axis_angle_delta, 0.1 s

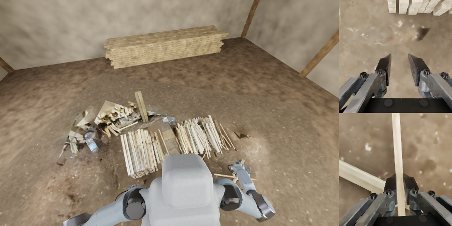R 186 -647 42, -10 -39 -92, -97 25 0, 12. L 144 369 111, 40 13 -91, 29 -96 0, 29. Camera -67 44 1472, 63 -2 -78, -7 -100 -3

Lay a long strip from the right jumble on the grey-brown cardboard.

right position: -0.1 -0.1 0.1; rotation: -0.99 0.01 0.11 0.4; gripper: 0.0
left position: 0.0 0.0 0.0; gripper: 3.0
